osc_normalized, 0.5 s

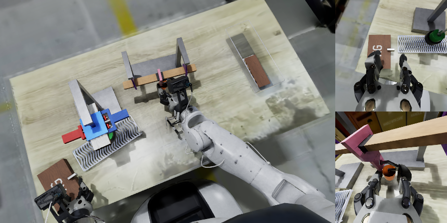R 535 -138 56, 96 16 -21, 10 -96 -26, 41. L 317 263 102, 78 15 -60, 19 -98 0, 49. Camera 219 -15 908, 24 -11 -96, -40 -91 0

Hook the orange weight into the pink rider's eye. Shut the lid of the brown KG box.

[0.002, 0.000, 0.003, 0.000, -0.006, 0.001, 1.00, -0.054, -0.014, 0.067, 0.000, 0.001, 0.000, 0.16]
